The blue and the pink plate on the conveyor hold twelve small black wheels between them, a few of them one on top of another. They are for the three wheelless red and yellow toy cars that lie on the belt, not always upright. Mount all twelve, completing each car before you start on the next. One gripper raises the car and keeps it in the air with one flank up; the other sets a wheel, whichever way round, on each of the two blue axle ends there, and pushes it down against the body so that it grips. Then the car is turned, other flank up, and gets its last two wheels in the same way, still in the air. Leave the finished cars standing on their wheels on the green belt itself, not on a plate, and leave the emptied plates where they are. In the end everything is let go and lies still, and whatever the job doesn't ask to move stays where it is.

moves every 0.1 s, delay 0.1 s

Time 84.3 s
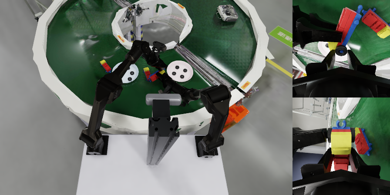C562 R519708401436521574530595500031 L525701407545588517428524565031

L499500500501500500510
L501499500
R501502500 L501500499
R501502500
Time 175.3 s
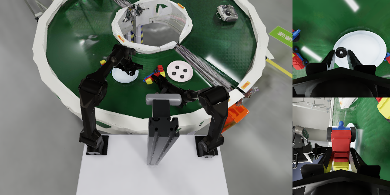C562 R511707395431521569528596499031 L480712404511598516402508519027

L514482488503524493490
L514482488504524493490
L515482488504524492490
L515482489505524492490
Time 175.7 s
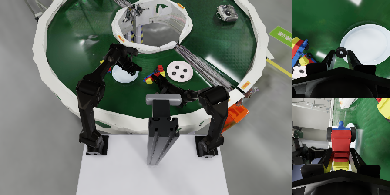C562 R511707395431521569528596499031 L482708402520597516411511544027

L515482489505524492490
L516482489505524492490
L517483489505524492490
L518484489506523491490
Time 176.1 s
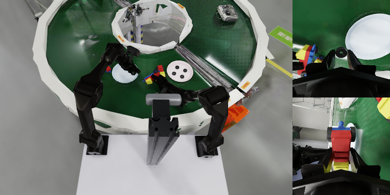C562 R511707395431521569528596499031 L483704400527595515426511567027

L518484490507523491490
L520483490507522490490
L522482490508520490490
L530483489504513491490
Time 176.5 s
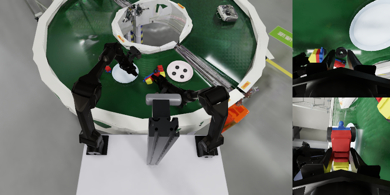C562 R511707395431521569528596499031 L486701398536592514448508585027

L535485489501507492490
L537486490499502493490
L535486491498501493490
L530491493498501493490
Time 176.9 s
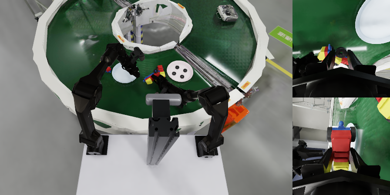C562 R511707395431521569528596499031 L492700396537592513451507587027

L525496494497501494490
L523499495496501495490
L522499496496501495490
L521498495497501495490
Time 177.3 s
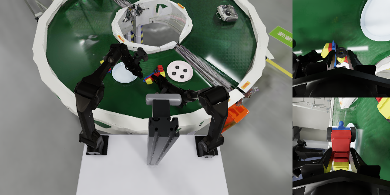C562 R511707395431521569528596499031 L495701395538592512452509587027

L521498494497501495490
L520497494497501495490
L518496496497500495490
L515494497498500495490
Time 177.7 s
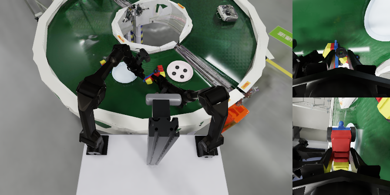C562 R511707395431521569528596499031 L498702394537592510453510587027

L513493496498500495490
L513493496498500494490
L513493496498500494490
L512493496498500495490
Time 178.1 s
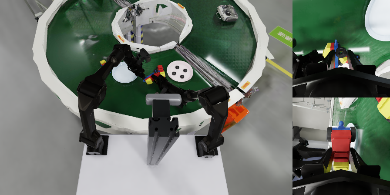C562 R511707395431521569528596499031 L499702394539592509452511587027

L509495497499500496490
L505497497
L502499499
hold
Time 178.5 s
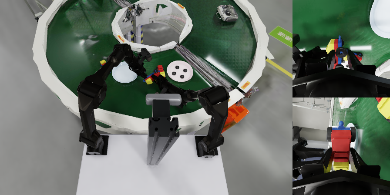C562 R511707395431521569528596499031 L501701393541591509453513587027

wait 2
L501502498
L502503496
L502504496
L502502499
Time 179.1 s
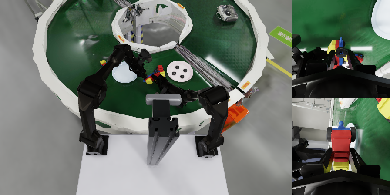C562 R511707395431521569528596499031 L501702392541591507453514587027

L501500501
L501501501
L501502500
L501502500
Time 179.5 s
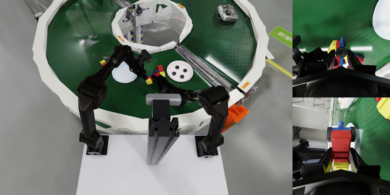C562 R512708395431521569528596499031 L501703392541591508452514587027

L501503500
L501503500
R500498500 L502505500
R500498500 L502506499
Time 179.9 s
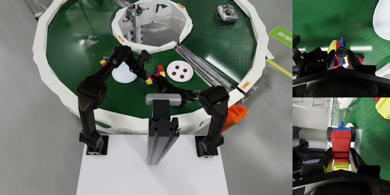C562 R512708395431522569529596498031 L501703392542591508452514587027

R500497500 L502508499
R500497500 L503510499
R500496500 L504513499
R500495500 L504515499
